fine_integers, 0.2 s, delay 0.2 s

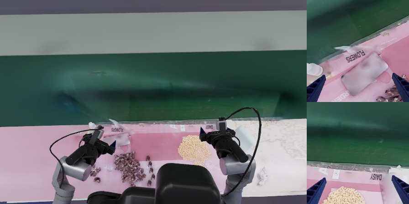R 426 -219 233, 80 19 -58, 22 -98 -1, 103. L 342 320 183, 71 -22 -67, -35 -94 -6, 103. Camera 44 59 1234, 45 3 -89, 8 -100 1
42573,-21855,23285,-26780,-2892,-13858,10340,34165,32030,18289,27369,-5275,12377,10340

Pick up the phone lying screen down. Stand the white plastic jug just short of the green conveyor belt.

37378,-29867,28308,-26875,-5198,-12996,10340,35549,32048,15429,27902,-11010,8342,10340
